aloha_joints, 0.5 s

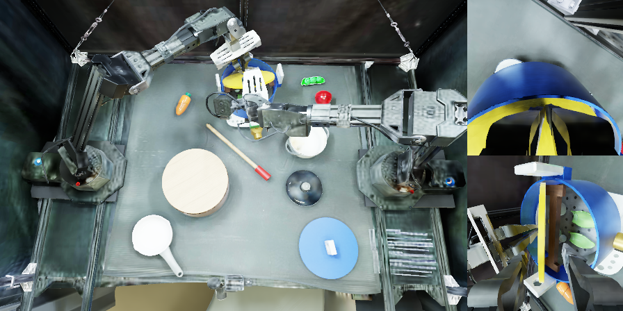R joints -11 15 5 -52 60 3, 232 -30 161, 72 14 -68, -66 -15 -73, 41. L joints 40 42 -39 -9 78 -81, 326 -1 96, -3 -20 -98, 50 -85 16, 0. Camera -211 12 924, 29 1 -96, 2 -100 0
[0.699, 0.730, -0.678, -0.150, 1.355, -1.415, 0.00, -0.191, 0.261, 0.091, -0.906, 1.051, 0.044, 0.65]

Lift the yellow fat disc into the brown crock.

[0.696, 0.730, -0.679, -0.148, 1.358, -1.414, 0.00, -0.210, 0.261, 0.103, -0.908, 1.035, 0.047, 0.00]
